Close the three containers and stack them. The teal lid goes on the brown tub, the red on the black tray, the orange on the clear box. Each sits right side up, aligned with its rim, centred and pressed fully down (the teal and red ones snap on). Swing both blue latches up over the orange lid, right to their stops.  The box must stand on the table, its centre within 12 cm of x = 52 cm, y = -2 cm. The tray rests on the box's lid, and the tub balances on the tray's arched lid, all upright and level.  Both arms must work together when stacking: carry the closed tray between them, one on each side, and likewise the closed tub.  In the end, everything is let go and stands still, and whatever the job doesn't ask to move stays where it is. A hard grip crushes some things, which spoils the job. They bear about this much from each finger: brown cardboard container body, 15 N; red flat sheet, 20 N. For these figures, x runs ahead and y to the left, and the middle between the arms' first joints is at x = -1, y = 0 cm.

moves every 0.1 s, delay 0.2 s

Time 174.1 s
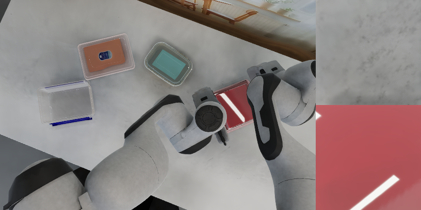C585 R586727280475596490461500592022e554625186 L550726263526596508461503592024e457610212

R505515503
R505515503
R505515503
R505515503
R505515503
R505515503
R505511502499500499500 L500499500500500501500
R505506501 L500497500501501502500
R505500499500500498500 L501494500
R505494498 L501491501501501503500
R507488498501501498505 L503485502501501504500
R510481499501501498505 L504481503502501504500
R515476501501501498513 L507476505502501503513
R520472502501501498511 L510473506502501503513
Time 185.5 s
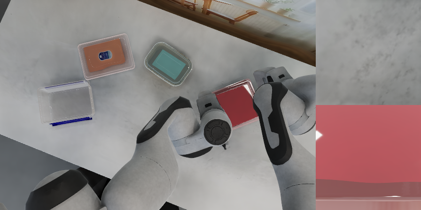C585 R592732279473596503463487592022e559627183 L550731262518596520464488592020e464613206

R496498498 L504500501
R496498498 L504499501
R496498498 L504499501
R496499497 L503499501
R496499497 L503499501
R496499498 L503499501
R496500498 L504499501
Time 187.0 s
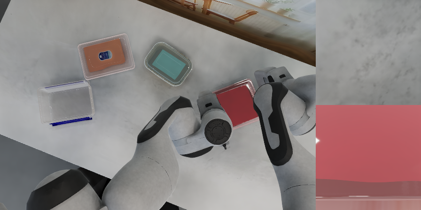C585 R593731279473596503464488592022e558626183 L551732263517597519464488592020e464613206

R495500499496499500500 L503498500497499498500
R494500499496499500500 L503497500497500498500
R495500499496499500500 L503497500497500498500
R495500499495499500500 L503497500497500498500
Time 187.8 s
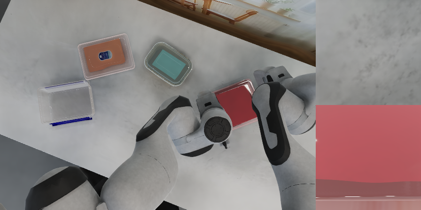C585 R592731279476597501463490592022e558626183 L551732262518597517462491592020e463614207

R495499500495499501500 L503495501497501498500
R495499500494499501500 L503495501497502497500
R495499499494499501500 L504495501497502497500
R495500500494499501500 L503495501497502497500
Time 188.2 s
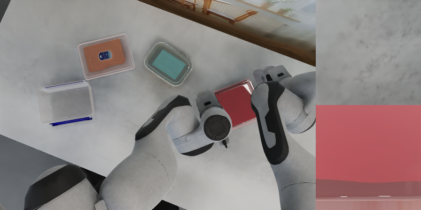C585 R592731279476597500463491592022e557626184 L550732262518597515461493592020e462614208

R495501500495499501500 L503494501498501498500
R495501500495499501500 L503494501498501498500
R495501500495499501500 L504494501498502498500
R495502500495499501500 L504494501498502498500
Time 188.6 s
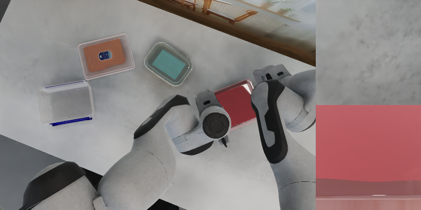C585 R592730279477597498463493593022e557626184 L550732262519597514461495592020e462614209

R495502500495499501500 L503494501497502497500
R495502501494499501500 L503495502497502497500
R495503501494499501500 L503495502497502497500
R495503501494499501500 L503495502498502498500
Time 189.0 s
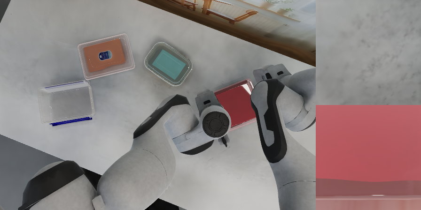C585 R592730279478597497463495593022e556626185 L551732262520597512461497592020e461614210

R495504501495499501500 L503495502498501498500
R495505501495499501500 L503495502498501498500
R495506501495499501500 L503495501498502498500
R495506500495499502500 L503495501498502498500
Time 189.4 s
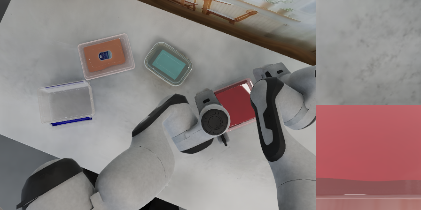C585 R592729280479598495463496593022e556626185 L550732263520597511461498592020e461614211

R495506500496499502500 L503496501
R495506500496499502500 L503496501
R495506500496499502500 L503496501
R495506500496499502500 L503496501
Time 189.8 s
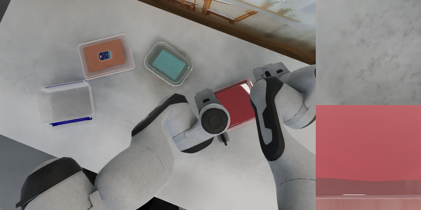C585 R592729280479598495462497593022e555626186 L550732263520597510461499592020e461614211

R495506500496499502500 L503496501
R495506500496499502500 L503496501
R495506501496499502500 L502496501
R494506501497499502500 L502496501
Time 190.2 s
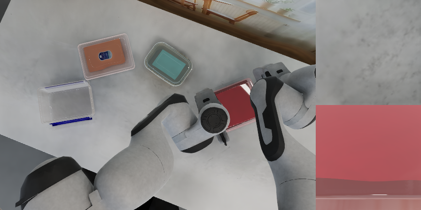C585 R592729280479598494462498593022e555626186 L551731263521597509462500592020e460614212

R494507501497499502500 L502497501
R495506500497499502500 L502497501
R495506500497499502500 L502497501
R495506500497499502500 L502497501
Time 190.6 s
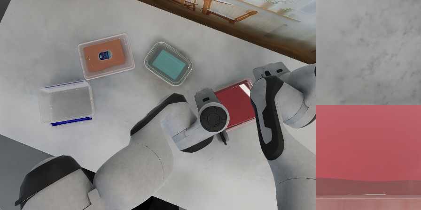C585 R592729280479597493462498593022e555627186 L551731263522597509462500592020e460614212

R495506500497499502500 L502497501
R495506500498499502500 L502497501
R495506500498499502500 L502497501
R495506500498499502500 L502497501
R494507501498499502500 L502497501
R494508501498499502500 L502497501
R494509501498499502500 L502497501
R494510501498499502500 L502497501
R494511502498499502500 L502497502
R494512502498499502500 L502497502
R494511502498499502500 L502497502
R493510502498499501500 L502497501
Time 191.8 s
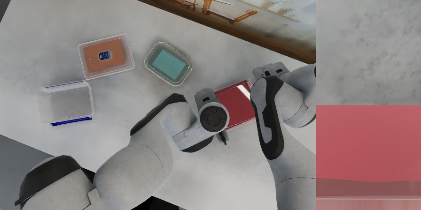C585 R592730280479597493462498593022e555627186 L551731263521597509462500593020e460614212

R493508501498499501500 L502497501
R493507501 L502497501
R493507501 L501497501
R493507501 L501497501
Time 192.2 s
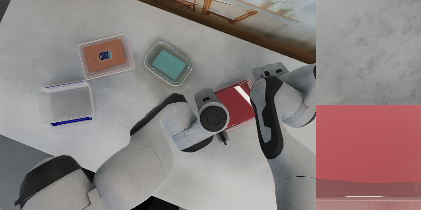C585 R592731280479597493462499593022e556628187 L551731263522597508462500593020e460614212

R493507501 L501497501
R493507501 L501497501
R493507501 L502497501
R493507501 L501497501
R493507501 L502497501
R493507501 L502497501
R493507501 L501497501
R493507502 L501497501
R493507502 L501497501
R493508501 L502499501
R493510501 L502500501
R493512501 L502502501
R493513501 L502503501
R493514502 L502505501
R493514502 L502506501
R493514502 L502507501
R493514503 L502508501
R493512503 L502508501
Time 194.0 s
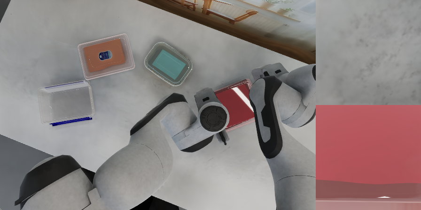C585 R592732280479597492462499593022e556629187 L550732263521597508462500593020e460614212

R493511503 L502507501
R493510503 L503507502
R494509503 L503506502
R494508503 L503505502
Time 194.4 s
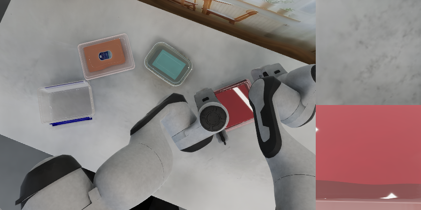C585 R592733279478597492462499593022e556630187 L550732263521597508462500593020e460614213

R494508503 L503505502
R494507503 L503504502
R494507503 L503504502
R494507503 L503504502
R494507503 L503504502
R494507503 L503504502
R494507503 L503504502
R494507503 L503504502
R494507503 L503504502
R494507503 L503504502
R494508501 L505503501
R495508498499501501500 L506501500501501499500
R495508495 L508499499501502499500
R496508492499502501500 L509498498501503499500
R498508486500505502500 L510498495501506499500
R499507479500508502500 L511498493501508499500
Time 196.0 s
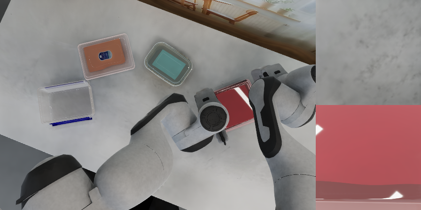C585 R593734279479597492463500593022e556629187 L551732263521597508463500593020e460614213

R501507471500511502500 L512499489501511499500
R502506465500513503500 L512501486501513499500
R502506462500514503500 L512502484501515500500
R501504461501515503500 L512503484501515500500
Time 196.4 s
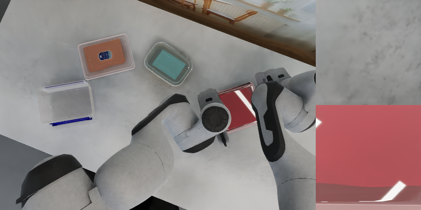C585 R596734274479598493471501596022e557627184 L553731261523597507471500596020e460614213

R500502462501515503500 L512503485501516500500
R499500463501516503500 L511504485501516501500
R498499463501516503500 L511504485501516501500
R498498463501516502500 L512504485501516501500
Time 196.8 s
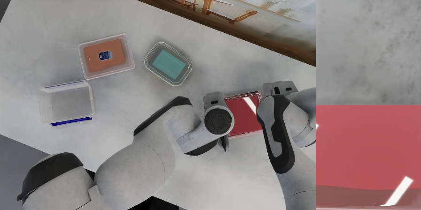C585 R600736264478597496484501599022e560622179 L556731257524597503484501599020e460615214

R498498464501515502500 L512504484501516501500
R498497464501515502500 L513504483501516501500
R498497464502515502500 L513504483501516500500
R498497465502516502500 L514505483501516500500
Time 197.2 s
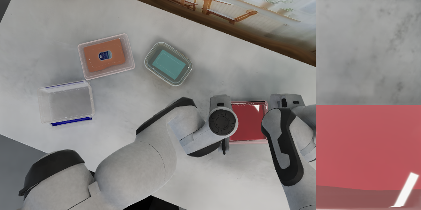C585 R603736254477597499499501600022e561617174 L559731254524597500499501600020e460616215

R498496465502516502500 L514505483501516500500
R498496466502515502500 L515505482501516501500
R498496466502515501500 L515505482501516501500
R498495467502515501500 L515506481501516501500
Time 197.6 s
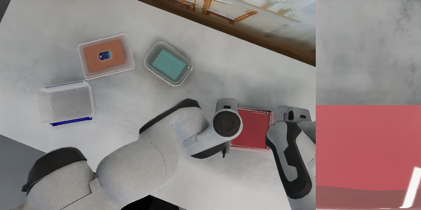C585 R606736243477597503513501599022e561613169 L562731250524597496513501599020e460617216

R496495476501511501500 L512506485501512501500
R495495479501510501500 L511506486501511501500
R495495482502509501500 L510506487501510501500
R495495483502509501500 L510506486501510500500
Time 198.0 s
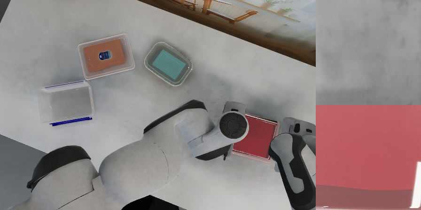C585 R608736235477597505525501597022e561609165 L565731247524597493525501597020e461619216

R494495488502507501500 L508505488501508500500
R495495489502506501500 L507506488501507500500
R495495492502505501500 L506506488501507501500
R495495492502505500500 L506506488501507501500
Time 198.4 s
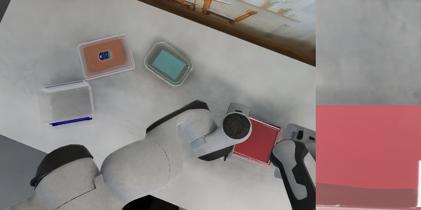C585 R609736230477597506532501595022e561607162 L567731246524597492531501595020e462621217

R495495494502505500500 L505506488501506501500
R496495494502505500500 L504506488501506501500
R496495494503505501500 L504506488501506501500
R497495494503504501500 L504506488501506501500
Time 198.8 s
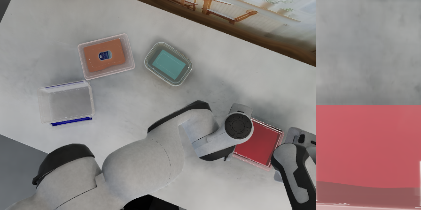C585 R609736227478597507536501593022e560606161 L568731245524597491535500594020e462622217

R497495496503503500500 L503506489501505501500
R497495498502502500500 L502506489501504502500
R496495501 L501506490501503502500
R496495502 L500505490501503502500
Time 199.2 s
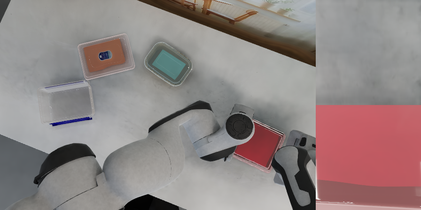C585 R610736225478597508538501593022e560606160 L569731244524597490537500593020e462622217

R496496502 L500505490501502501500
R496496502 L500505490501502501500
R496496502 L500505490501502501500
R496497502 L500505490501502501500
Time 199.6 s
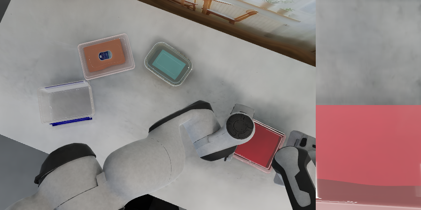C585 R610735225478597508538501592022e560605160 L569731245523597490537500593020e462622217

R496498502 L500505489501503501500
R496498502 L500505490
R496498502 L500503491
R496499502 L500502493
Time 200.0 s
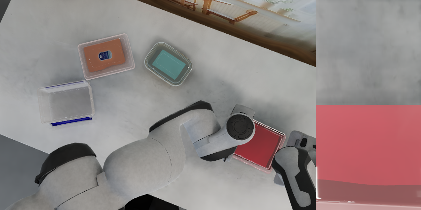C585 R610735225478597509539501592022e560605160 L569732244523597490539500592020e462623217

R496499502 L500502493
R496500502 L500502493
R496500502 L500502493
R497501502 L500502493
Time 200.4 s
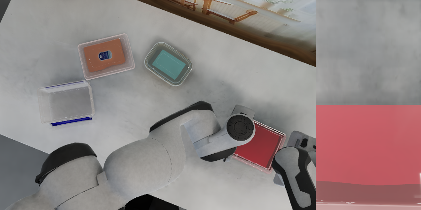C585 R609734225478597509540500592022e559604160 L569732244523597491539500592020e462623217

R497501502 L500502493
R497501502 L500502493
R497501502 L500502493
R497501502 L500502493
R497501502 L500502493
R500501501 L497502494
R503500499 L494501496
R507500498 L490501498
R511500496 L486500499
R514498495 L483499501
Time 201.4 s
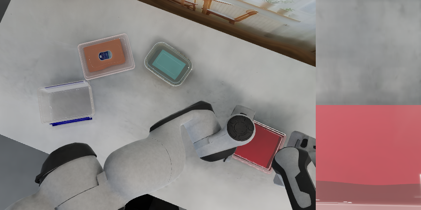C585 R609734225478597509540500592022e559604160 L569732244523597491540500592020e462623218

R517497494 L480498503
R517497494 L480498504
R517497495 L481498504
R516493496501499501505 L483493504502500501508
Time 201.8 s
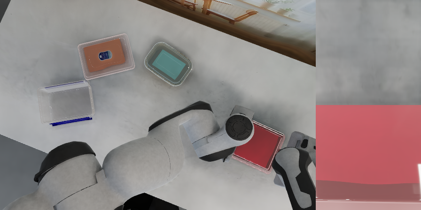C585 R610734225478597510540500592022e559604160 L568733243523597489539501592020e462623218

R516489498501499501505 L484489503502501501508
R517481500501499501515 L485482504502501502515
R518474501501499501512 L485476505502501502511
R518469502501499501518 L485472506501501502518
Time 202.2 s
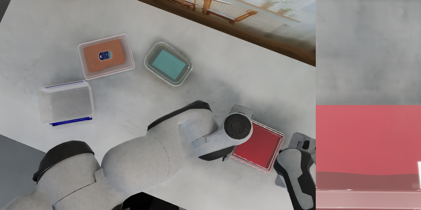C585 R611733224478597510540500592028e559604159 L568732244524597490539500592029e461622219

R518467502501499501511 L485470505501501503512
R517468501501499501519 L490468501500500504520
R516469500500499501512 L496467497500500504512
R514472499500499501519 L503466493500500504519
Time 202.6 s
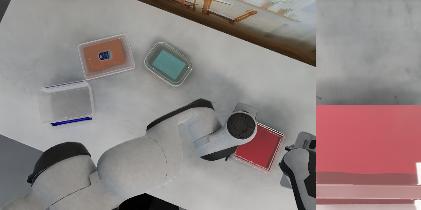C585 R612725225478597510540500592053e557600158 L570724245525596491539499592054e460619218

R514473498501499501511 L510466491500499503511
R513477498501500501513 L510471492500499503513
R513481498501500501506 L507477494500499503506
R512487498 L501486498500498503505
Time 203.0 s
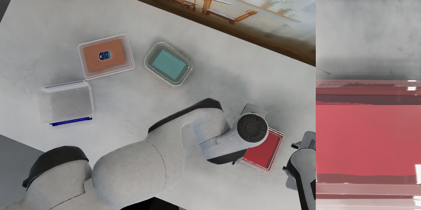C585 R613718225478597510540500592073e554597157 L574715243525596490541499591074e460616216

R512492498 L495493501500498504500
R512495498 L492497503500498504500
R512496497 L490499503500498504500
R512496497 L491499503500498503500
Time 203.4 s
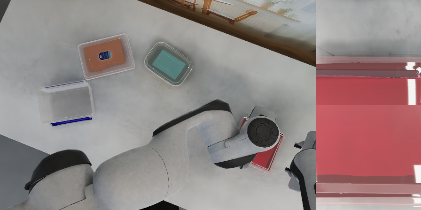C585 R613716225478597510540499592077e553596156 L577711241525596490541499591077e460616214

R512496497 L491499503500498503500
R512496498 L491499503500498503500
R512496498 L491499503500498503500
R511496499 L491499503500498503500
R510497500 L491499503500498503500
R509497500 L491499503500498503500
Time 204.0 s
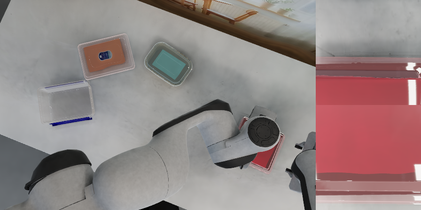C585 R614715225478597510540500592077e553596156 L577712241524597490541499591077e460616214

R509497500 L493498502
R509497500 L495497500
R509497500 L496497498
R509497500 L497498498
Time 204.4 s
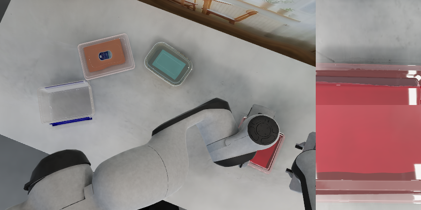C585 R614715225478597510540500592077e553596155 L575712242523597490539500592077e460616214

R509498500 L497498498
R507499501 L497499499
R504502502 L497499499
R501503502 L497498499
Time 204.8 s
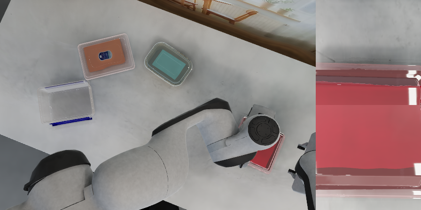C585 R616714224478597510540499592077e553596155 L575712242522597490539500592077e460616214

R501504503 L497498499
R501504502 L497498498
R501504502 L497498498
R501504502 L497498498
R501504502 L497498499
R501504502 L497498499
R501504502 L497499499
R502504502 L497499499
R502503501 L497499499
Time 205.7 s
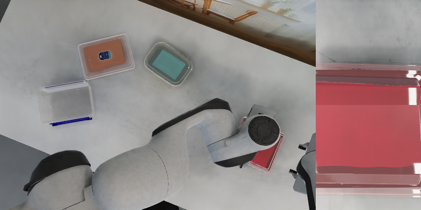C585 R616714224477597510539499592077e554596155 L575711242522597490539500592077e460615214

R501502501 L497499499
L497499499
L497499499
L497500499
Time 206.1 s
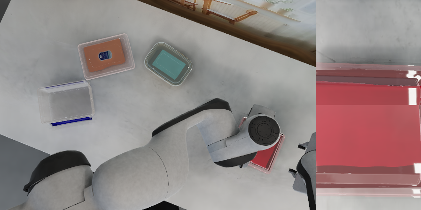C585 R616715225477597510539499592077e554597155 L575711242522597491539500592077e460615214

L497500499
L497501499
L498501499
hold
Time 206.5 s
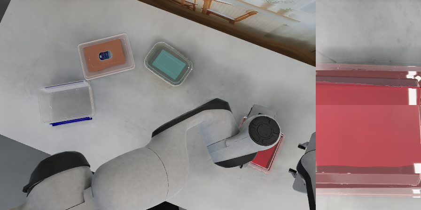C585 R616715225477597511539499592077e554597155 L575711242522597491539500592077e460615214

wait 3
R495503501 L501505499
R490506503 L502509499500501499500
R480512505500501501500 L503519498500502498500
R472518507 L506527498499502497500
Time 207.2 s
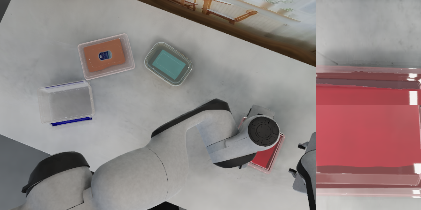C585 R615715225477597511539499592077e554597155 L574712242521597490539501592077e460615214

R476516506 L507525499500502496500
R476517506501503500500 L509528499499503496500
R478516505501504500500 L510528500500503496500
R479515504501505500500 L511526500500503496500
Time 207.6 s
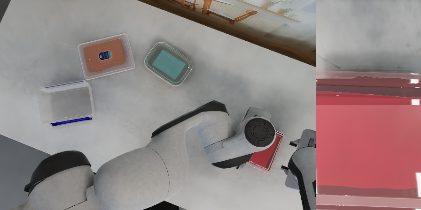C585 R609719227474596510537500593077e554598157 L574717240521597490539501592077e461616214

R484516502500505500500 L511525501500502496500
R488515501500504499500 L511523502500502496500
R492514501500504499500 L512520503500502497500
R494513500500504498500 L512518503500502497500
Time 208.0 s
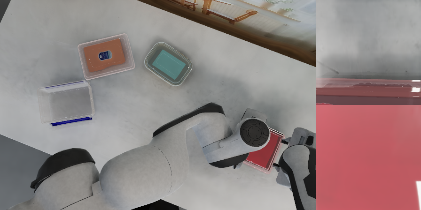C585 R605723229473596511538500592077e555599157 L574722239522597489540501592077e462619215

R496512500500504498500 L512516504501502497500
R497510501500504498500 L513514506501502497500
R497508502500503498500 L514513507501502497500
R498506503499503498500 L514511509501502497500
